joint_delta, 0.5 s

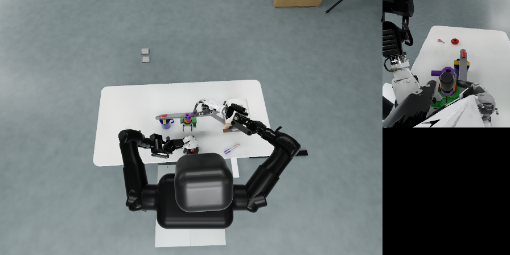R joints 96 -38 -13 88 -25 4 -2, 445 -13 271, -18 84 -50, 98 21 0, 32, tips -17 118 199, -17 167 214, -29 117 165, -49 121 160, -70 124 156. L joints -88 15 32 -100 88 2 17, 286 6 24, -23 -8 -97, 50 -87 -5, 82, tips 16 80 204, 17 189 204, 30 114 158, 51 119 153, 72 125 149. Camera 2 26 1207, 35 -1 -94, 0 -100 1

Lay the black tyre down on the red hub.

R500500500500500500500505t500500500i500500500 L526525513485553559515457t500499500i500500500m500500500
